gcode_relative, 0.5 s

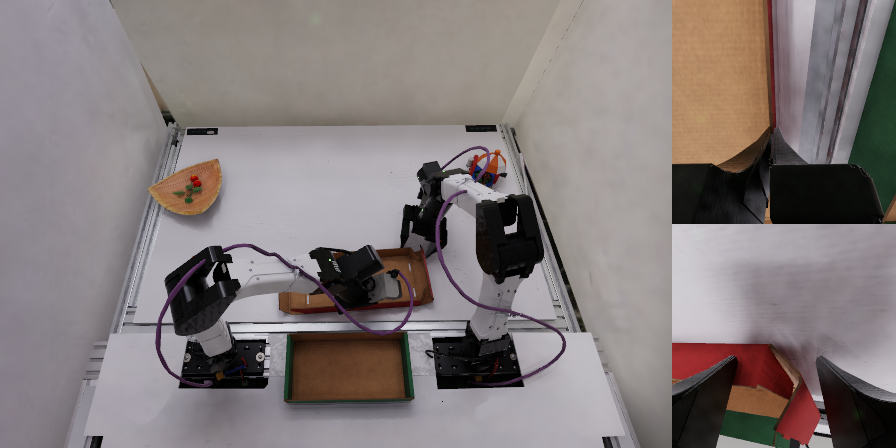R 288 -188 9, -8 20 -98, -21 -96 -18, 72. L 121 -13 23, 1 -40 -91, -100 -7 2, 2. Camera -181 18 937, 51 1 -86, 0 -100 -1

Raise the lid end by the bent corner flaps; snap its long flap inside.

T1 G91 G1 X-2.7 Y23.7 Z6.0 A-9.5 B0.1 C-0.3 S73.3
T2 G91 G1 X1.8 Y-2.4 Z0.9 A-0.7 B-0.6 C-0.1 S0.0
